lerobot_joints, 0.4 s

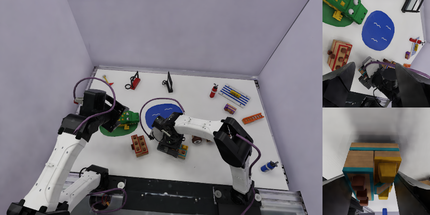R joints 56 118 82 -56 0 -20, 192 -29 33, -2 -3 -100, 97 -26 -1, 63. L joints -11 51 58 -52 0 -68, 241 231 244, 69 -12 -72, 58 -49 65, 73. Camera -135 50 882, 56 2 -83, 7 -100 3
{"right_j1.pos": 56.3, "right_j2.pos": 117.9, "right_j3.pos": 82.4, "right_j4.pos": -56.3, "right_j5.pos": 0.3, "right_j6.pos": -20.2, "right_grip.pos": 69, "left_j1.pos": -11.4, "left_j2.pos": 51.0, "left_j3.pos": 58.0, "left_j4.pos": -52.3, "left_j5.pos": -0.5, "left_j6.pos": -67.7, "left_grip.pos": 81}

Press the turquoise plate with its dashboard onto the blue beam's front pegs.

{"right_j1.pos": 47.0, "right_j2.pos": 96.4, "right_j3.pos": 78.9, "right_j4.pos": -71.8, "right_j5.pos": -0.1, "right_j6.pos": -12.4, "right_grip.pos": 24, "left_j1.pos": -11.4, "left_j2.pos": 51.0, "left_j3.pos": 58.0, "left_j4.pos": -52.3, "left_j5.pos": -0.5, "left_j6.pos": -67.7, "left_grip.pos": 81}
